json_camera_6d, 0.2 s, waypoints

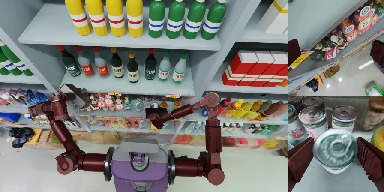R 88 85 1251, -5 -37 93, 100 -5 3, 52. L -376 -5 959, 2 -5 100, 74 67 2, 92. Camera 1194, 1 -53 -85
{"right": {"position": [0.088, 0.085, 1.251], "rotation": [-0.031, -0.930, -0.367, 0.998, -0.046, 0.033], "gripper": 0.052}, "left": {"position": [-0.376, -0.005, 0.959], "rotation": [0.669, -0.742, -0.050, 0.743, 0.669, 0.019], "gripper": 0.092}}

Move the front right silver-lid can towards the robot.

{"right": {"position": [0.072, 0.095, 1.240], "rotation": [-0.078, -0.926, -0.369, 0.991, -0.114, 0.076], "gripper": 0.045}, "left": {"position": [-0.378, -0.008, 0.959], "rotation": [0.669, -0.742, -0.048, 0.743, 0.669, 0.019], "gripper": 0.092}}
